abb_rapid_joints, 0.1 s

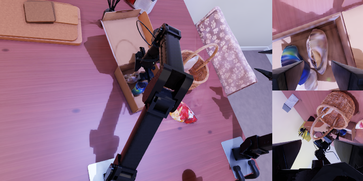R joints -27 93 93 -80 -60 -115, 340 -311 273, 47 73 -49, -83 17 -54, 67. L joints -25 133 115 -80 -2 69, 388 148 54, -9 11 -99, 99 -4 -10, 52. Camera 14 501 743, 37 -40 -84, -19 -91 36
T_ROB_R: MoveAbsJ [-27.0,93.0,93.4,-79.7,-59.8,-115.4], vmax, fine, tool0;
T_ROB_R: g_MoveTo 67.3;
T_ROB_L: MoveAbsJ [-24.5,133.2,115.0,-79.6,-2.5,69.3], vmax, fine, tool0;
T_ROB_L: g_MoveTo 51.7;

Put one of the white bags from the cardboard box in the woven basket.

T_ROB_R: g_MoveTo 66.1;
T_ROB_L: MoveAbsJ [-24.5,132.6,111.2,-75.6,-3.1,69.4], vmax, fine, tool0;
T_ROB_L: g_MoveTo 52.4;
